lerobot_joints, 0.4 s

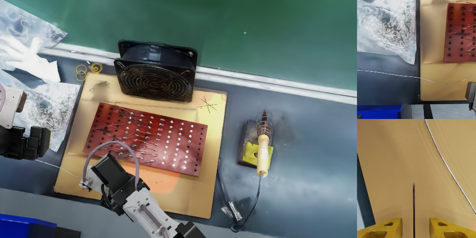R joints 53 108 63 -24 -9 -23, 222 105 21, 8 37 -92, 98 -22 0, 18. L joints 13 78 97 -84 6 12, 276 276 307, 44 0 -90, -1 -100 -1, 94. Camera 95 -97 1102, 32 6 -95, 17 -99 0
{"right_j1.pos": 52.6, "right_j2.pos": 108.2, "right_j3.pos": 62.6, "right_j4.pos": -24.1, "right_j5.pos": -8.9, "right_j6.pos": -23.5, "right_grip.pos": 19, "left_j1.pos": 12.6, "left_j2.pos": 77.6, "left_j3.pos": 97.3, "left_j4.pos": -84.0, "left_j5.pos": 5.6, "left_j6.pos": 12.0, "left_grip.pos": 100}

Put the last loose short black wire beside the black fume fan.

{"right_j1.pos": 52.5, "right_j2.pos": 107.5, "right_j3.pos": 62.9, "right_j4.pos": -25.6, "right_j5.pos": -9.0, "right_j6.pos": -23.6, "right_grip.pos": 0, "left_j1.pos": 12.6, "left_j2.pos": 77.6, "left_j3.pos": 97.3, "left_j4.pos": -84.0, "left_j5.pos": 5.6, "left_j6.pos": 12.0, "left_grip.pos": 100}
